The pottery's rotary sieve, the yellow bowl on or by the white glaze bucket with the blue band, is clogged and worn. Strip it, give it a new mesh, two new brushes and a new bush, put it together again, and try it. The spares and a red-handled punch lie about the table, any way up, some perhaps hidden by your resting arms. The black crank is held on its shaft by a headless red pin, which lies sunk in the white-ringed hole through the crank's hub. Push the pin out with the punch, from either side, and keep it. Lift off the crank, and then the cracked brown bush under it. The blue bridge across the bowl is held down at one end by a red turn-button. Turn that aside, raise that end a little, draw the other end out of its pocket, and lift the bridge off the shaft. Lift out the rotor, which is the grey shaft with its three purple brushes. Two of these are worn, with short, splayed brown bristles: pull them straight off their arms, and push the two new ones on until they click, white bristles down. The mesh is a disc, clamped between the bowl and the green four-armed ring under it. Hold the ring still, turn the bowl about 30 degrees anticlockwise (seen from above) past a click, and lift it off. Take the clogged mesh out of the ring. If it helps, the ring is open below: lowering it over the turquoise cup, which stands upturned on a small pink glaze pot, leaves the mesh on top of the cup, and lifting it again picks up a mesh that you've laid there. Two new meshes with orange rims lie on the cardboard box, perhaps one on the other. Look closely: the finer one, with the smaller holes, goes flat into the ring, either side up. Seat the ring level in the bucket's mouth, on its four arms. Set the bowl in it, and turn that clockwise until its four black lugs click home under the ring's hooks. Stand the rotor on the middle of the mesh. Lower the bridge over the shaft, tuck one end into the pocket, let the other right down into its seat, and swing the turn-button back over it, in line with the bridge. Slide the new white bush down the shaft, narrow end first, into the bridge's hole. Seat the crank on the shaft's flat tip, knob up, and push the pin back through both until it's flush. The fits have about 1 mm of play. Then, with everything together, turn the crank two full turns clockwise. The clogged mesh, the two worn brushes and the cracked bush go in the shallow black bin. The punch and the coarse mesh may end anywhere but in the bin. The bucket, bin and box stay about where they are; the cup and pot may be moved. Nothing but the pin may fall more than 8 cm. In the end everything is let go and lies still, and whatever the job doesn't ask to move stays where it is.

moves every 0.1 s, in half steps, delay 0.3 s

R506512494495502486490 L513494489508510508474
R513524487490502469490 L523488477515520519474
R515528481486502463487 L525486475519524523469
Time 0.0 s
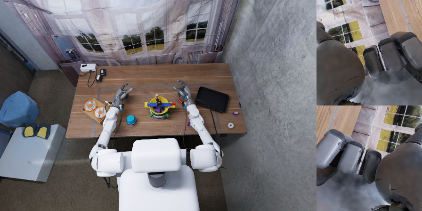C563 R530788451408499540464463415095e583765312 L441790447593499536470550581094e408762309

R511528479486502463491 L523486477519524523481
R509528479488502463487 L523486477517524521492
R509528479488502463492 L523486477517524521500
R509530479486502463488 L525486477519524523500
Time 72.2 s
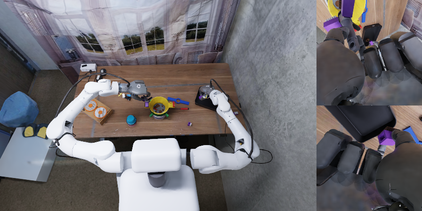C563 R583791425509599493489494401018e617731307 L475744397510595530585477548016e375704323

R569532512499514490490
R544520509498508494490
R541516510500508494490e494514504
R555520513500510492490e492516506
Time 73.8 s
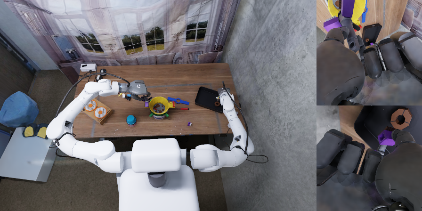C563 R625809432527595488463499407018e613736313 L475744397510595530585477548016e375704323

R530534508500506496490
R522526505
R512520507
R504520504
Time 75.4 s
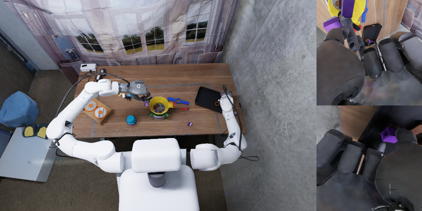C563 R635823435531594486456501410031e607742319 L475744397510595530585477548016e375704323

hold
hold
hold
hold
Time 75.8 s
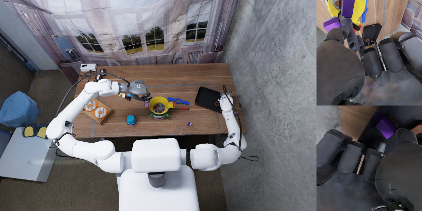C563 R635824435531594486456501410032e607742319 L475744397510595530585477548016e375704323

hold
R494468502
R490436503
R471442488502498504500
R452466469504498506500
R444492457502498506500
R445500453500498506500
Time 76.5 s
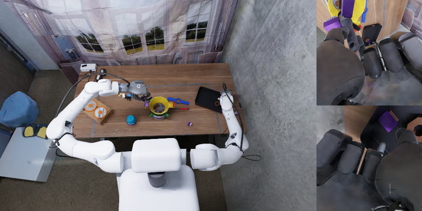C563 R632816435530594487457501410032e609740317 L475744397510595530585477548016e375704323

R443500453502498508500
R439502450502498508500
R462502466
R462502466500498504506
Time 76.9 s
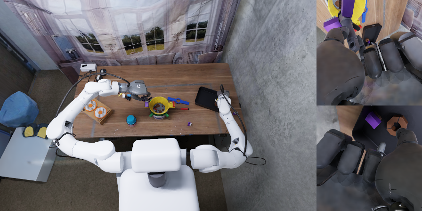C563 R621813428526596489457501410032e612739309 L475744397510595530585477548016e375704323

R454500459502498506506
R439502450502498508500
R460504466
R460504466500498506500
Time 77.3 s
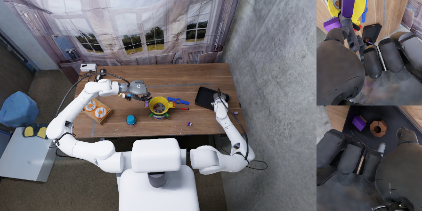C563 R612812422523597491458501409036e613740303 L475744397510595530585477548016e375704323

R454500461502498506500
R439502452502498508500
R460504466
R460504466502498506500
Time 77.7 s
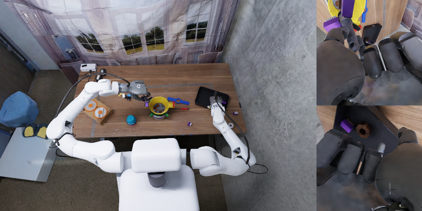C563 R603812415518598492459500409037e614740297 L475744397510595530585477548016e375704323

R454500461504500506500
R439504450502498508500e500500468
R458506465e503496482
R460508466500498504500
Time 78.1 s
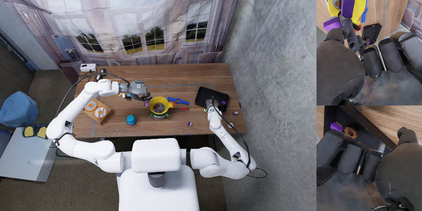C563 R593812408514599494460501408037e613741291 L475744397510595530585477548016e375704323

R450510461502498506500
R435514450502498508500
R458514463
R458516465500498506500
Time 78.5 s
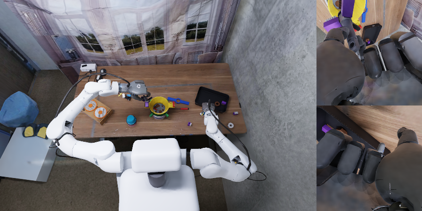C563 R584812402510599496461501408037e613742286 L475744397510595530585477548016e375704323

R452516461502498506500
R441522452500498508500
R456520463500498506500
R466516472500498504500
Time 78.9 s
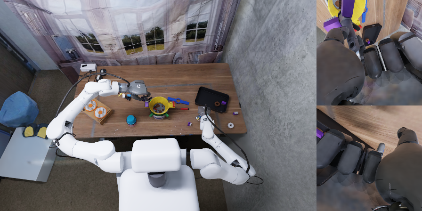C563 R575813395506600498461501408037e611744282 L475744397510595530585477548016e375704323

R471514474500500504500
R469514474
R475512477500498504500
R479510481
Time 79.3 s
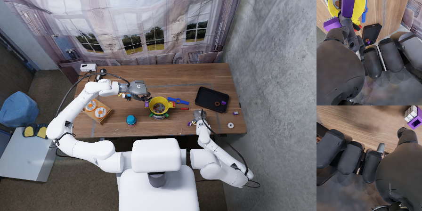C563 R567816389503600499462501407037e609746278 L475744397510595530585477548016e375704323

R485510483
R487508487
R487508487500500502500
R487506489
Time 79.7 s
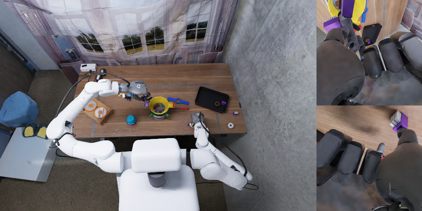C563 R562818386501600500463500407037e607747276 L475744397510595530585477548016e375704323

R487506487
R491506489
R494506494
hold
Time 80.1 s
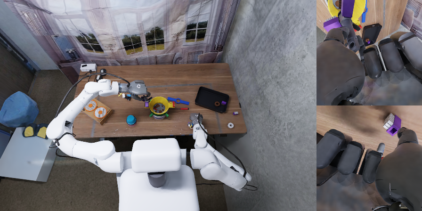C563 R560819384500600500463500407037e606748275 L475744397510595530585477548016e375704323

hold
hold
hold
R504516502500496500500
